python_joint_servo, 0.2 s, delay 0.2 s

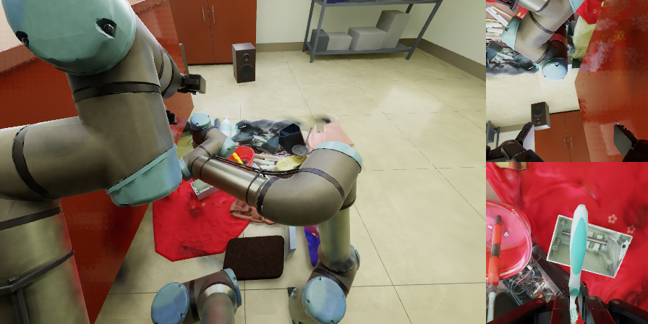R joints -41 -111 -86 -59 88 4, 562 194 187, 17 15 -97, -71 70 -2, 13. L joints -75 -55 -83 -77 84 15, 348 152 689, 82 11 -56, -3 99 15, 88. Camera -80 -2 889, 68 0 -73, -2 -100 -2
right.servo_j([-0.715, -1.946, -1.499, -1.038, 1.535, 0.066])
right.gripper.move(0.013)
left.servo_j([-1.314, -0.955, -1.447, -1.342, 1.463, 0.257])
left.gripper.move(0.088)

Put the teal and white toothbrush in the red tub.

right.servo_j([-0.901, -2.042, -1.165, -1.481, 1.562, -0.165])
right.gripper.move(0.000)
